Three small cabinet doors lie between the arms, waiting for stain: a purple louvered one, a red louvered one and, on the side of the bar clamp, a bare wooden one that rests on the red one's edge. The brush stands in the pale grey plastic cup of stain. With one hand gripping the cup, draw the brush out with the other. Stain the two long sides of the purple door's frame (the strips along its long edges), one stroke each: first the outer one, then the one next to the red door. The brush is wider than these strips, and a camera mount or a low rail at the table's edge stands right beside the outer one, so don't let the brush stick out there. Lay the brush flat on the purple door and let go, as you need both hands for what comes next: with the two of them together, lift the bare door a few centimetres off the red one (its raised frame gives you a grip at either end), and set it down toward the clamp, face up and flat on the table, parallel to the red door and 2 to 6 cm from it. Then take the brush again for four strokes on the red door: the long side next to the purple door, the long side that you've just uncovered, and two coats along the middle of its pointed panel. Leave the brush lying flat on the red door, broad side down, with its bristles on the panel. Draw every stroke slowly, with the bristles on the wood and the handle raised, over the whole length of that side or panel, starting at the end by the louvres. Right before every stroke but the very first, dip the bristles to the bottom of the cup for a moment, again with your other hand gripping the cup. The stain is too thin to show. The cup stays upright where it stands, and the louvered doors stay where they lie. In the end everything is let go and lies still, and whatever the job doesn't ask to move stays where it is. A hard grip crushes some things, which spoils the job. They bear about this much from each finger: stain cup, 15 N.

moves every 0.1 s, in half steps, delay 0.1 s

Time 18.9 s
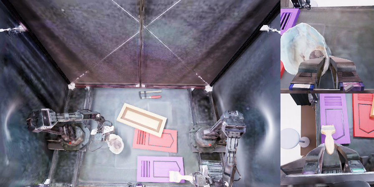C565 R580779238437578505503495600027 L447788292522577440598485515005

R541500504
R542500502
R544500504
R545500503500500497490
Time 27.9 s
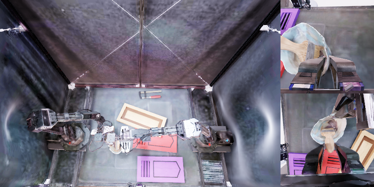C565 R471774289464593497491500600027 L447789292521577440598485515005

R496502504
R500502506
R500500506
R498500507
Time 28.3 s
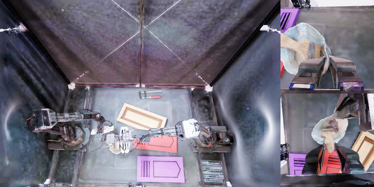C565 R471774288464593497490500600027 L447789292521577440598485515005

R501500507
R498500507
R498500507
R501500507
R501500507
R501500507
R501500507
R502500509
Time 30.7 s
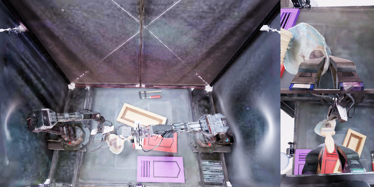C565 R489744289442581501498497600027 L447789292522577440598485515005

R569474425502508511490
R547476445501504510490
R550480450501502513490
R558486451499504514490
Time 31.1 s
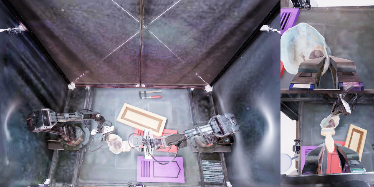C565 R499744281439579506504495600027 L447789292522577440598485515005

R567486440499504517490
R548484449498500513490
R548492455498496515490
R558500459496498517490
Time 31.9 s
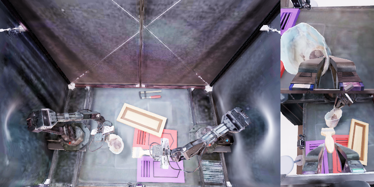C565 R519749270429570508507497600027 L447789292522577440598485515005

R525546477494492508490
R514558482494492505490
R509554486494492502490
R506554489494494500490
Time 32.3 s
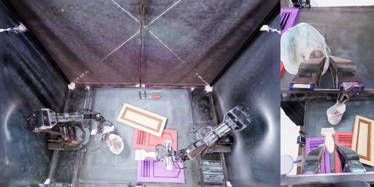C565 R523758269426567504504499600027 L447789292522577440598485515005

R503552489494496500490
R500550492496498498490
R500542492496498498490
R499526490
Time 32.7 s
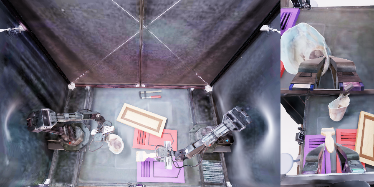C565 R524767269427568501503501600027 L447789292522577440598485515005

R498520491496498498490
R499520490
R498522491496500498490
R499520490495500497490
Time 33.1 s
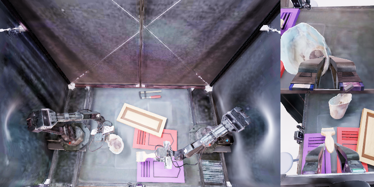C565 R524771269427569500502502600027 L447789292522577440598485515005

R499518490
R498518491
R498516491
R499512493
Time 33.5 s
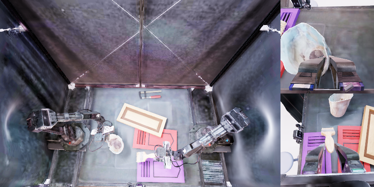C565 R524774269428569499502503600027 L447789292522577440598485515005

R498504491
R499502490
R499502490
R499502490
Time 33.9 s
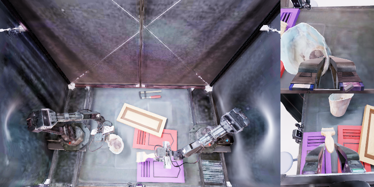C565 R524775269428569499502503600027 L447789292522577440598485515005

R499502490
R498498491
R498496491
R498496491
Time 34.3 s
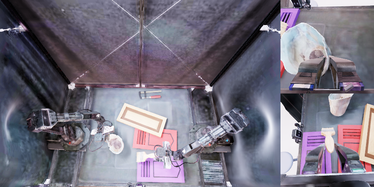C565 R524776269428570499502503600027 L447789292522577440598485515005

R499496493
R498496494
R497496497
hold
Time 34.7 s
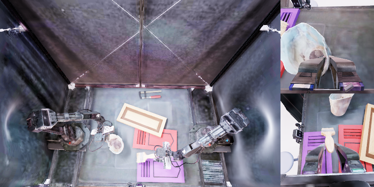C565 R524775268428570499502504600027 L447789292522577440598485515005

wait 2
R499502499499500496490
R499508496500500492490
R500514500500500492490
R498518504500502492490
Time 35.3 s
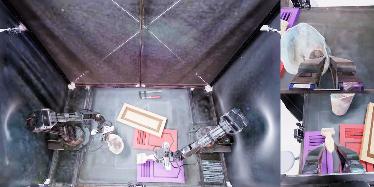C565 R524776267430571498502505600027 L447789292522577440598485515005

R500516506
R498512507
R505506509500500497490
R514506509
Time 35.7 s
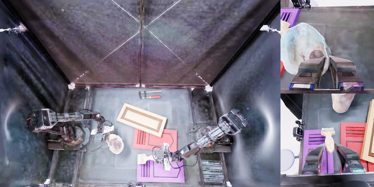C565 R524778266432573498501505600027 L447789292522577440598485515005

R528506510500502494490
R541506509500502494490
R549506507502500493490
R552508504502500493490
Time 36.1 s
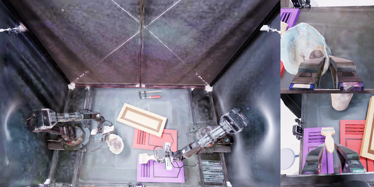C565 R527778267433575498502505600027 L447789292522577440598485515005

R552506504502500493490
R552508507502500493490
R551506506
R552508507502500493490
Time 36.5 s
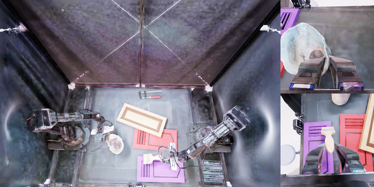C565 R536778267436576498502505600027 L447789292522577440598485515005

R551508506502500493490
R551508506502500493490
R552510507502500493490
R552510507502500493490
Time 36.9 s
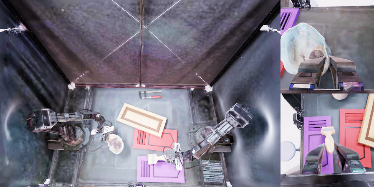C565 R543777266437578497502505600027 L447789292522577440598485515005

R551512509502500493490
R551512509502502493490
R549510507
R551510509
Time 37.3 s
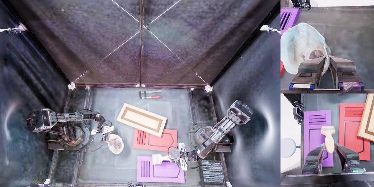C565 R551777266439579497502506600027 L447789292522577440598485515005

R551510509
R551512509503500495490
R548512508503500495490
R548512508503500495490
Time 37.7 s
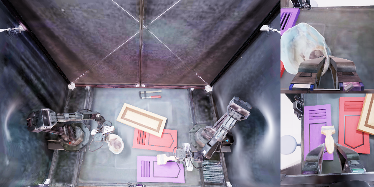C565 R559777266440580496503506600027 L447789292522577440598485515005

R549512510504500496490
R549512510504500496490
R548514511506500495490
R548514511506500495490
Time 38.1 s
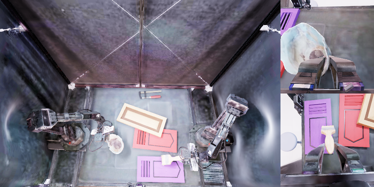C565 R567777265441581496502507600027 L447789292522577440598485515005

R548512511506500495490
R548514511506500495490
R545512511504500496490
R546514513504500496490
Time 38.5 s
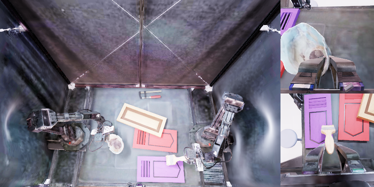C565 R574777265443582495502507600027 L447789292522577440598485515005

R546514513507500496490
R546514513507500496490
R545512514507502496490
R543512515509502498490
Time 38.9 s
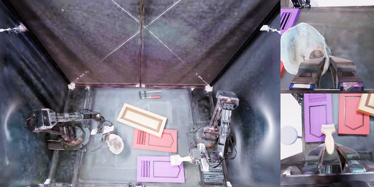C565 R583777265445583495503508600027 L447789292522577440598485515005

R542512514507500499490
R543512512507500499490
R542512514507500499490
R539512514508500500490
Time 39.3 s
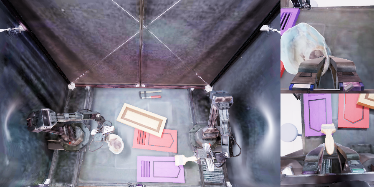C565 R591777265446584495503508600027 L447789292522577440598485515005

R525510513508500500490
R519510512508500500490
R516508512507502502490
R516508509507500502490
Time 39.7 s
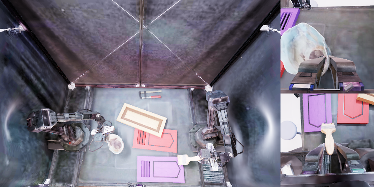C565 R595778266446584495503508600027 L447789292522577440598485515005

R517506507506500500490
R511506506506500500490
R511506506506500500490
R512504508
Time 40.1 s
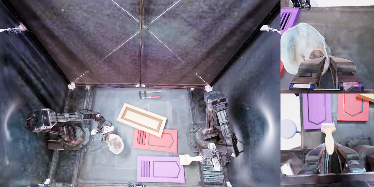C565 R598778266447584495502507600027 L447789292522577440598485515005

R512504508507502502490
R505504506505502503490
R500504506505502503490
R497504505
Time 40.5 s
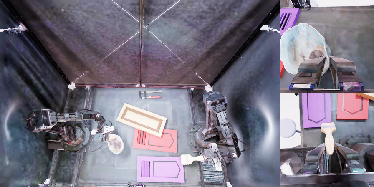C565 R600778266447585495503507600027 L447789292522577440598485515005

R497504505
R497504505
R497504505
R497504505
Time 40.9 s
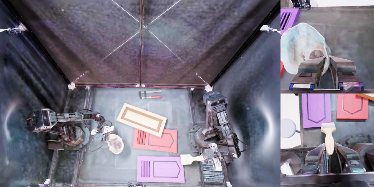C565 R600778266446584496503506600027 L447789292522577440598485515005

R497502505
R498502504
R498502504
hold
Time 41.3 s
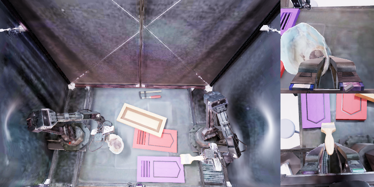C565 R600778266446584497503505600027 L447789292522577440598485515005

hold
R499480501499502501490
R499460501497506503490
R490446495496510496490
R482444492496514490490
R469466493495514483490
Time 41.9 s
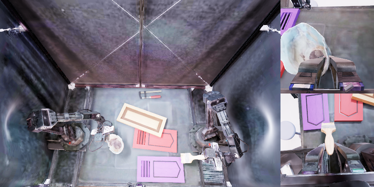C565 R599771267447585500508505600027 L447789292522577440598485515005

R462486491495512480490
R457502488493504480490
R454508485488500481490
R451510484484494485490
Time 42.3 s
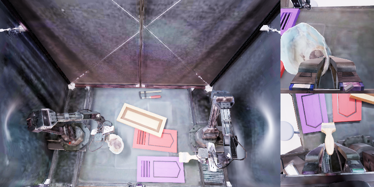C565 R591772266458591501512504599027 L447789292522577440598485515005

R447512486481490490490
R443516487477484499490
R443520487476478503490
R440520487477474513490
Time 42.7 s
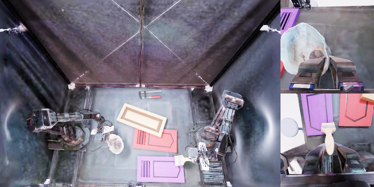C565 R583774265462592489504513599027 L447789292522577440598485515005

R438522488476474518490
R441520488479474524490
R443516490481476530490
R447512488482478534490
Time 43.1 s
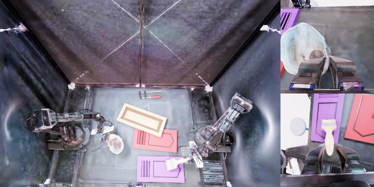C565 R572779263455584471482524595027 L447789292522577440598485515005

R450512489487478536490
R450510489489480539490
R451510490491480541490
R455510489493482541490
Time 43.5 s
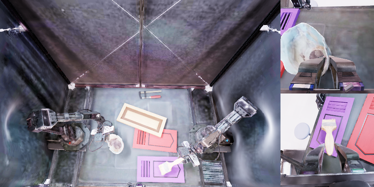C565 R565782261444573460464523591027 L447789292522577440598485515005

R455506492495486539490
R459504493498488540490
R461504495501490540490
R463508495501494537490
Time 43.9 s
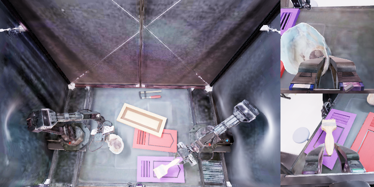C565 R558785260435559453450513585027 L447789292522577440598485515005

R466512498501496534490
R476520500500498524490
R481526503500500518490
R488530505499502511490
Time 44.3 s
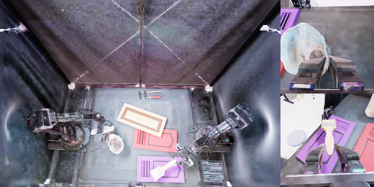C565 R554790258428549450444503583027 L447789292522577440598485515005

R493532504500502508490
R498534507500502506490
R502532511
R502522509497502505490
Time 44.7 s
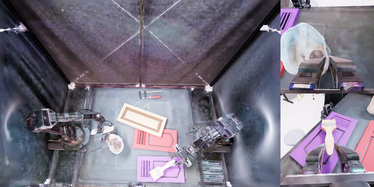C565 R554798258428548450444501583027 L447789292522577440598485515005

R502518509498504504490
R502516509
R502514509
R502510509
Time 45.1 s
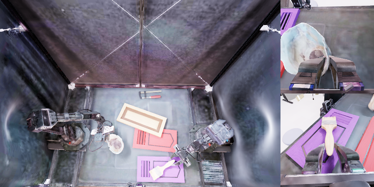C565 R554802259427547450445502583027 L447789292522577440598485515005

R501506507
R502506509
R502508509
R502508506
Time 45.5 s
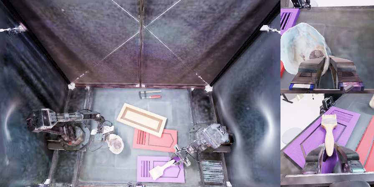C565 R554805259427547450445502583027 L447789292522577440598485515005

R501502507
R501498507
R500496506
R501496507
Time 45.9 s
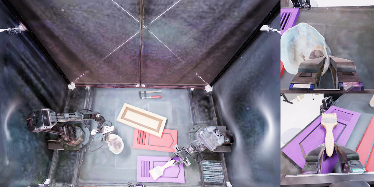C565 R554806259426546450445502583027 L447789292522577440598485515005

R501496507
R502496506
R500496506
R501496504
R501496504
hold
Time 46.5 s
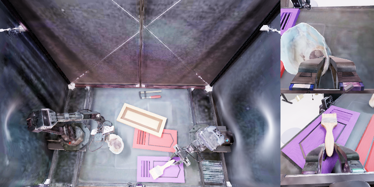C565 R554806260426546451445501584027 L447789292522577440598485515005

hold
hold
R497498497
R497498497
R496498498
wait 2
R499498499499498501517 L500500500500500500533
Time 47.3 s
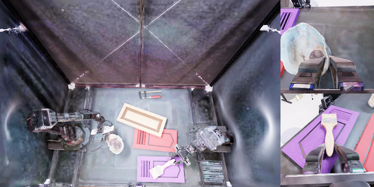C565 R555805260426546451446501584027 L447789292522577440598485515005

R499498499499498501517 L500500500500500500533
R499500501500500500512 L500500500500500500520
R500504503
hold
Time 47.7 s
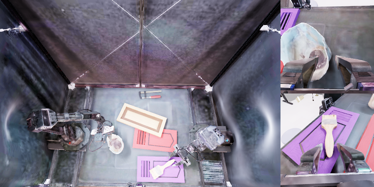C565 R555805260426545450445501583042 L447789292522577440598485515036

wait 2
R500492500 L500488503
R500484500 L498478507
R499468501 L498464513499502499500
R500460503503500500500 L499456520
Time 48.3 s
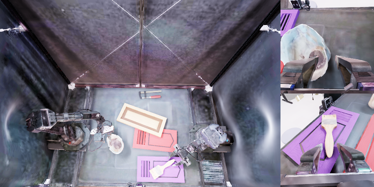C565 R554803260426546451445501583042 L446786293520577440598485514036

R501462513510500499500 L504448531503504497500
R499466520517500498500 L509446543503508497500
R498478528524500494500 L518450556503510497500
R495484534529500493500 L523454568506512498500
